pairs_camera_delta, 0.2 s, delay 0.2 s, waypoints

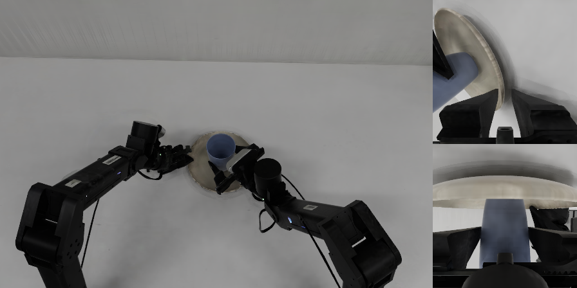R 14 33 917, -65 -48 59, -73 61 -32, 72. L -83 50 956, 63 8 77, -75 32 58, 20. Camera 881, -1 -48 -88

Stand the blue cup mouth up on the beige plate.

R: position x=+2 y=+7 z=+11 rotation rx=-0.2 ry=+0.1 rz=-0.3 grip=-22 | L: position x=+1 y=-2 z=-1 rotation rx=+0.4 ry=+0.3 rz=+0.2 grip=+1
